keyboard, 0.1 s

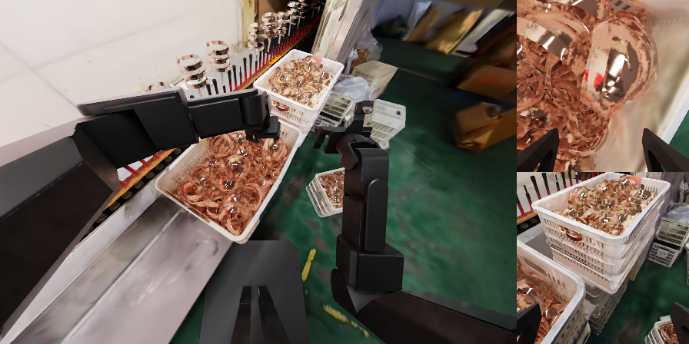R 246 318 339, -1 35 94, 100 -1 2, 99. L 44 410 366, 24 96 11, 96 -23 -14, 66. Base. Camera 730, 4 87 49, 100 -4 0

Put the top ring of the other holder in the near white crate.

L> d3 r19 w3 i2 e1 z24
